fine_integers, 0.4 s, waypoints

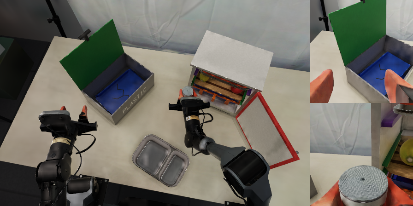R 434 -25 148, 96 22 -18, 22 -97 -3, 43. L 216 337 313, 91 18 -38, 19 -98 -2, 59. Camera -19 33 970, 42 7 -90, 17 -99 0
43419,-2488,14801,-22850,-2233,-18897,4342,21582,33737,31290,-25060,-2283,-16732,5944

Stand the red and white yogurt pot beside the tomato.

42845,-13838,17497,-24313,1706,-21080,3846,21581,33745,31284,-25060,-2295,-16731,5895
